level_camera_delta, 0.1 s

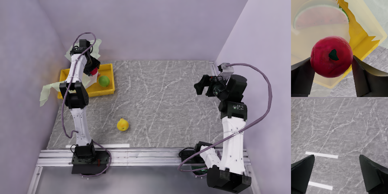R 301 639 466, -23 37 90, 97 17 18, 84. L -340 816 705, -20 90 40, 57 -23 79, 64. Camera 952, 1 85 52, 100 -1 0

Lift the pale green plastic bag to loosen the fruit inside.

R500500500500500500501 L487553478482493493493
